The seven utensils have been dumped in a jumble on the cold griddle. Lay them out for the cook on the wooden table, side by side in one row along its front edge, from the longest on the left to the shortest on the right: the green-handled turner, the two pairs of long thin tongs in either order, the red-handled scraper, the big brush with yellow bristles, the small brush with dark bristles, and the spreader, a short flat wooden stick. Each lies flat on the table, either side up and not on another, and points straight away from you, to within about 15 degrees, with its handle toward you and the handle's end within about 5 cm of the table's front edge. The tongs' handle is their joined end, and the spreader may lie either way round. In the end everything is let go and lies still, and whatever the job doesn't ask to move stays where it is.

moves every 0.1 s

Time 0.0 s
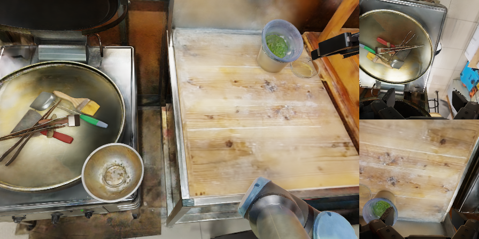C560 R597591350488589544403498477088 L366587296488587548403500476087

R490503499499502500500
R481507499498504500500
R461514498496507499500
R451519497495509499500
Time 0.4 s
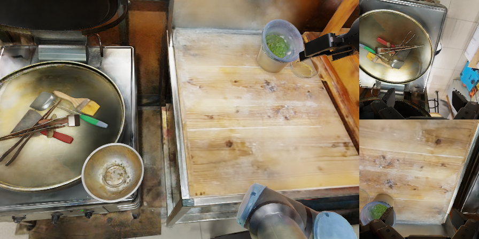C560 R588594349491590542402498482088 L366587296488587548403500476087

R435524496493512499493
R431526495492514499493
R426527495492514499490
R427525496493514500500
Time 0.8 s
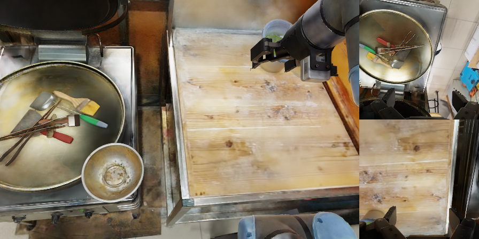C560 R563603347498594534400498499079 L366587296488587548403500476087

R426525496493514500493
R426525496492514500500
R426526495492514501494
R427526495492514501500
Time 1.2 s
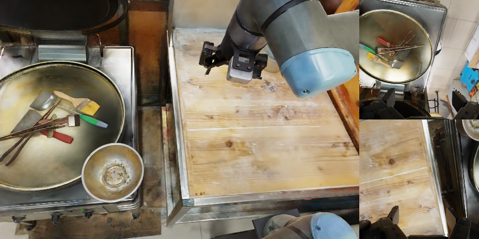C560 R539612346502597525401499515074 L366587296488587548403500476087

R426526495493514502494
R426526495493514501500
R426526495493514502493
R426526495492514502500
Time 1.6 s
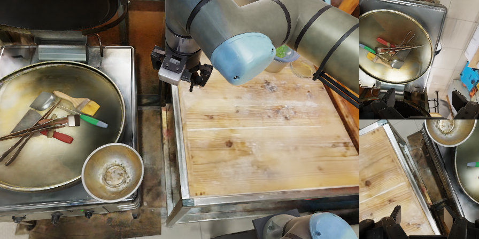C560 R509622344504599515406499535066 L366587296488587548403500476087

R426526495492514503493
R425527495493514503500
R425527495493514504494
R425526495493514504500
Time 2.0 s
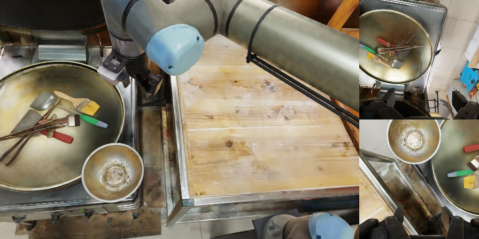C560 R482632342502600505414499551059 L366587296488587548403500476087

R426526495493514504494
R425526494494514504500
R426527494494514505494
R425526494494514505500
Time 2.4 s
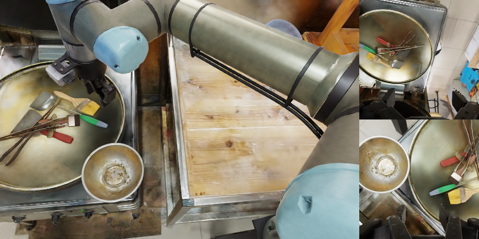C560 R455641340496600497424499566053 L366587296488587548403500476087

R425527495494514505493
R425527495494514505500
R426527495494514506493
R425526495495514506500
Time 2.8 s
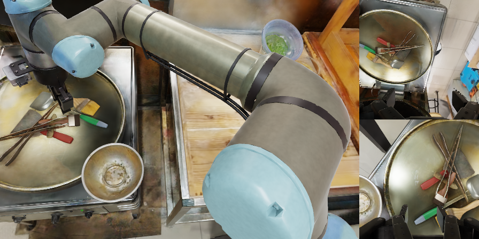C560 R428651339488599491437500578046 L366587296488587548403500476087

R425528495495514506494
R426531495495513506500
R429535496496513506494
R431538495496513506500
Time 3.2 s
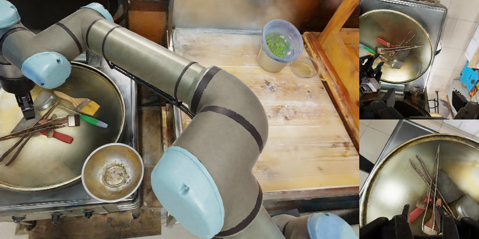C560 R402662338479597489451500587040 L366587296488587548403500476087

R436546495497512506495
R441552496497511506500
R457557497498507504500
R469556498498505503500
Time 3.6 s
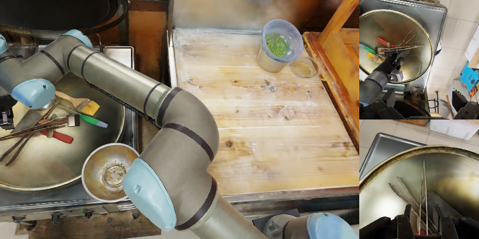C560 R383681336472595489463500593036 L366587296488587548403500476087

R486546498
R493534499
R499517499
R499509499
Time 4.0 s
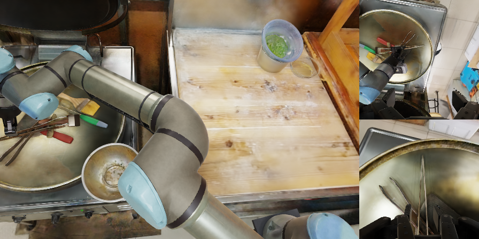C560 R380691336471595488464500593036 L366587296488587548403500476087

R500503499
R500502499
R500501498
hold
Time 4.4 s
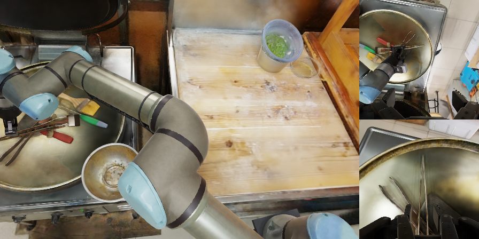C560 R380692336471595488464500593036 L366587296488587548403500476087

hold
hold
hold
R493503498500501500494
R485506496500501500494
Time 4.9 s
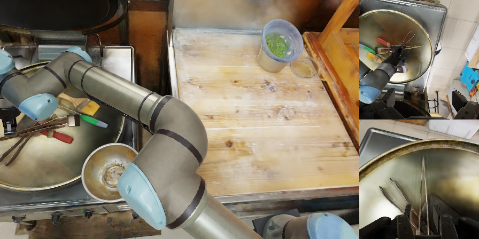C560 R379692336470595488464500593034 L366587296488587548403500476087

R485512496500500500494
R491517497
R496518498
R495516499
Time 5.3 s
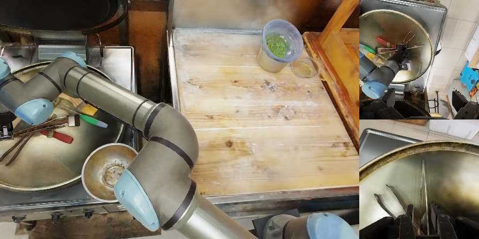C560 R375697334470595488464500593030 L366587296488587548403500476087

R496512499
R497510500
R499507499
R500504500
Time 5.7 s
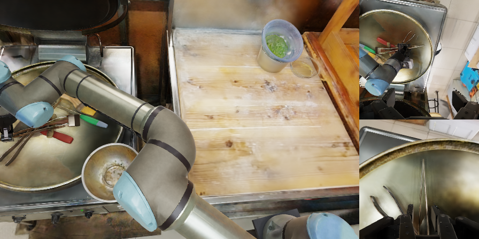C560 R374700334470595488464500593030 L366587296488587548403500476087

R501502500
hold
hold
hold
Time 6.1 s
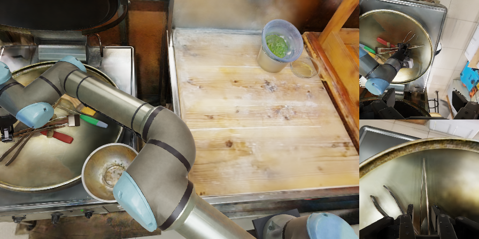C560 R374700334471595488464500593030 L366587296488587548403500476087

R500500501
R500501501
R500502500
R500503500
R501504500
R500504500
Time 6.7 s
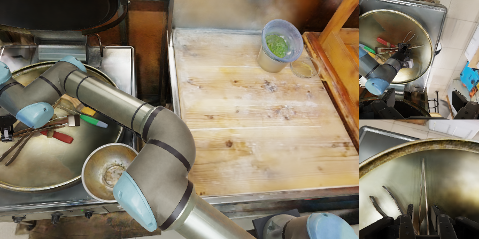C560 R374701334470595488464500593030 L366587296488587548403500476087

R501505500
R500504500
R501505500
R501505500
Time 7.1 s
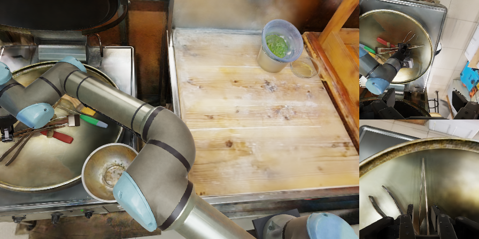C560 R374701334470595488464500593030 L366587296488587548403500476087

R501505500
R501503500
R501502500500500499470
R501502500500500499470
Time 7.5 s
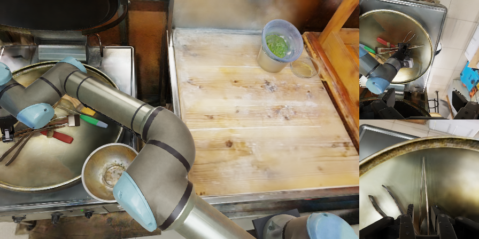C560 R374701334471595488464500593022 L366587296488587548403500476087

R500502500500500500471
R500502499500500500485
R500501499500500500494
R500499499500500500494
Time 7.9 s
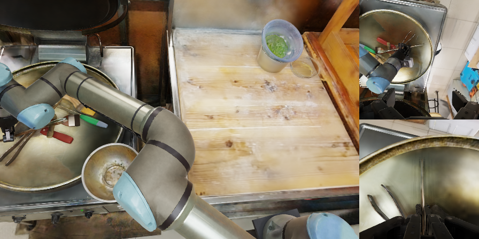C560 R374702334471595489464500593006 L366587296488587548403500476087

R500499499500500500494
hold
R500500500
hold
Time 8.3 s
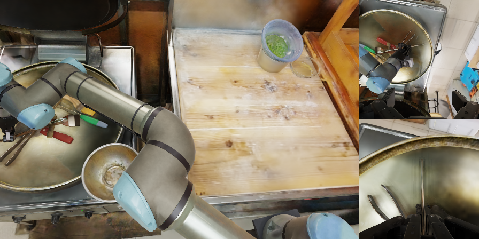C560 R374702334471595489464500593006 L366587296488587548403500476087

hold
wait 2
R501492500
R503482499
R508464498
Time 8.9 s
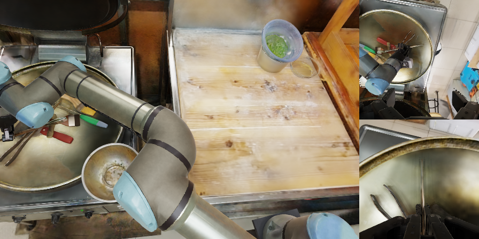C560 R375699334471595488464501593006 L366587296488587548403500476087

R513451498500499501494
R528442497500496501494
R540439496500493501494
R557448494500489500494
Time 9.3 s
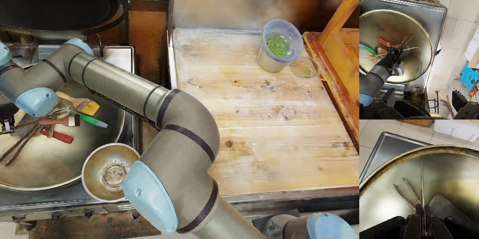C560 R386680332472595486459501591006 L366587296488587548403500476087

R565458494500488501494
R575475495500486501494
R576482495501486501494
R578492495501484501494
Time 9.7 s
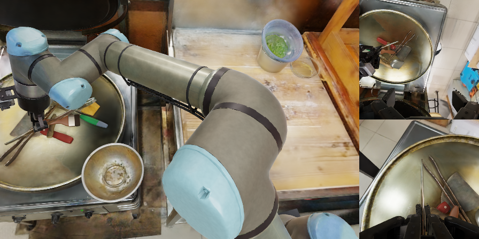C560 R413672330474595482443501582006 L366587296488587548403500476087

R578495494500484501494
R579497494500484501494
R578497494500485500494
R578497495500485501494
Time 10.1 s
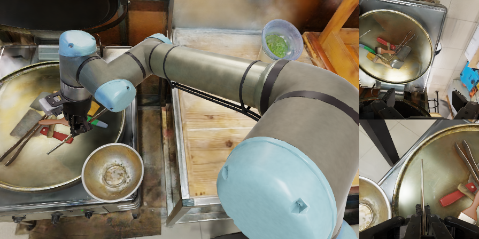C560 R438671327477595477430500571006 L366587296488587548403500476087

R578497495500485501494
R579498494500484501494
R579498494500484500494
R579498495500484500494
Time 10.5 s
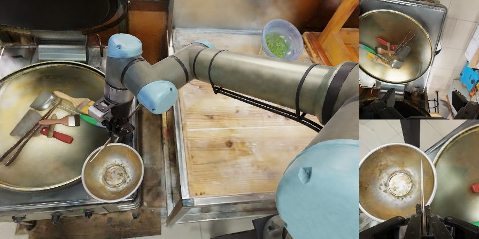C560 R470671325483594472416500554006 L366587296488587548403500476087

R579498494500485500494
R579498494500485501494
R579499494500485501494
R579498494500484500494
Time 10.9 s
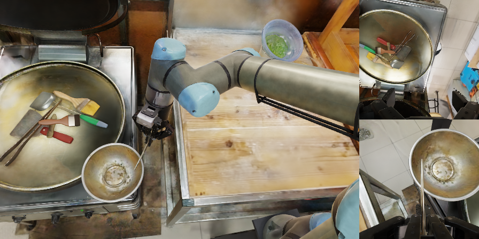C560 R498671322488594469407500537006 L366587296488587548403500476087

R579499494500484500494
R579499494500484500494
R579499494500485501494
R579500494500485500494
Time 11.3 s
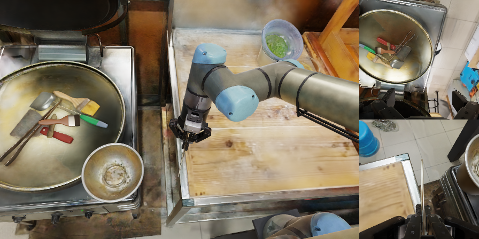C560 R527671320494594467402500518006 L366587296488587548403500476087

R580501494500485500494
R578507494500484500494
R576511494500485500494
R562521495500488500494
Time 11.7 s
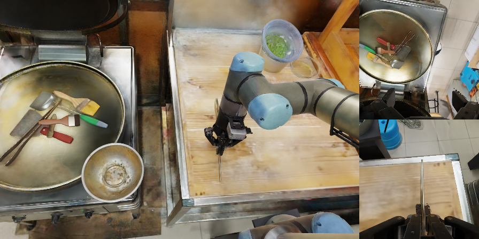C560 R555674318501594466400500499006 L366587296488587548403500476087

R550526496500490500494
R527528498500494500494
R513525499
R502515500
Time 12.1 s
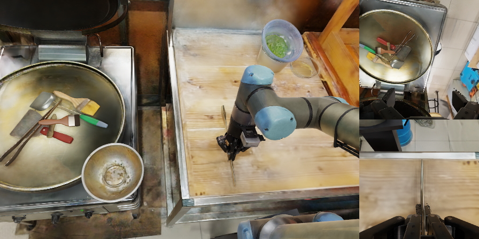C560 R564682317503594466400500492006 L366587296488587548403500476087

R501506500
hold
hold
R500505499
R500510498
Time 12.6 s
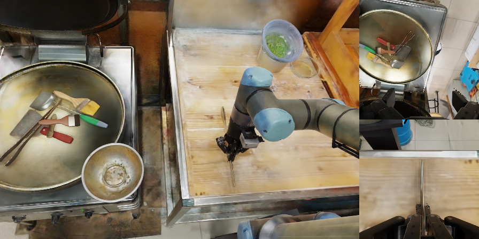C560 R565685317503594466400500492006 L366587296488587548403500476087

R500513498
R500512499
R500510499
R500509499
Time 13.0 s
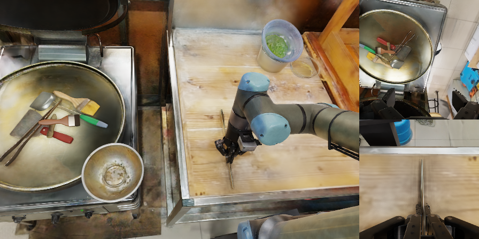C560 R565689316503594466400500492006 L366587296488587548403500476087

R500505500
R500502500
hold
hold
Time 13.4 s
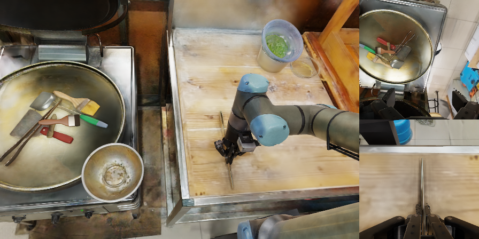C560 R565690316503594466400500492006 L366587296488587548403500476087

hold
R500499500500500500525
R500499500500500500525
R500499500500500500525
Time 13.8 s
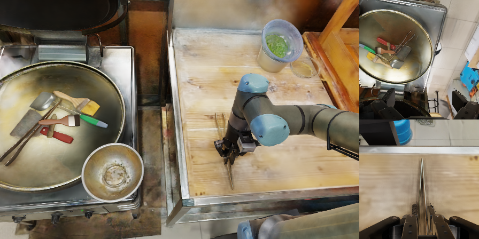C560 R565689316503594466400500492018 L366587296488587548403500476087

R499500501500500500514
hold
hold
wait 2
R500489500
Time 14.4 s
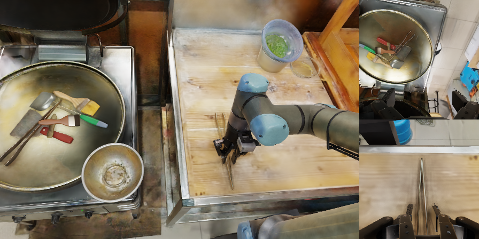C560 R565689316503594466400500492031 L366587296488587548403500476087

R499479500
R485463504501505501500
R471456507501508501500
R447459512502515502500
